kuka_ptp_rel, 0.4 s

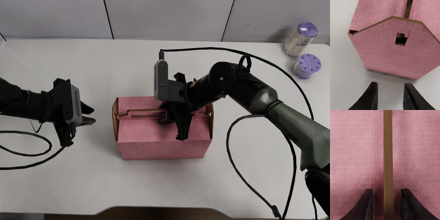R joints 32 103 -77 35 54 -76, 291 5 193, -2 58 -82, 100 4 0, 23. L joints 4 84 -53 -46 64 101, 282 186 209, 16 -63 -76, -97 -25 1, 22. Camera 10 5 863, 40 -1 -91, 0 -100 1

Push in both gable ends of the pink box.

R: PTP_REL {A1 -1.03, A2 -3.68, A3 -7.02, A4 -3.03, A5 7.33, A6 4.81}
R: GRIP(24.1)
L: GRIP(22.3)
